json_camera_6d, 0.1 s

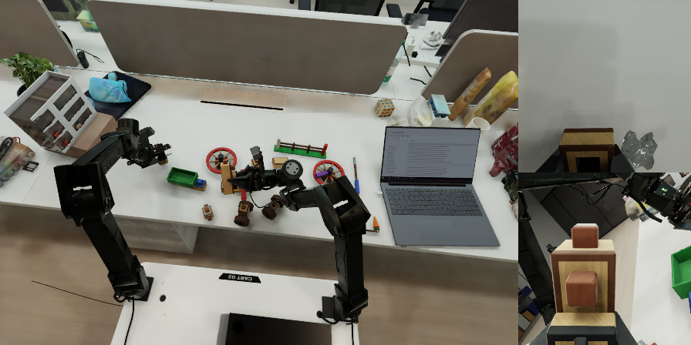R -87 20 839, -99 0 -14, -13 -33 94, 31. L -364 -48 1016, 25 16 96, 92 -35 -18, 31. Camera 888, 2 -52 -85
{"right": {"position": [-0.087, 0.020, 0.839], "rotation": [0.044, -0.945, -0.323, -0.133, -0.326, 0.936], "gripper": 0.031}, "left": {"position": [-0.364, -0.048, 1.016], "rotation": [-0.305, -0.923, 0.237, 0.920, -0.349, -0.176], "gripper": 0.031}}

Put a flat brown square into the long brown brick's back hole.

{"right": {"position": [-0.087, 0.020, 0.839], "rotation": [0.043, -0.945, -0.323, -0.134, -0.326, 0.936], "gripper": 0.000}, "left": {"position": [-0.313, -0.083, 1.000], "rotation": [-0.314, -0.947, 0.072, 0.835, -0.312, -0.453], "gripper": 0.000}}
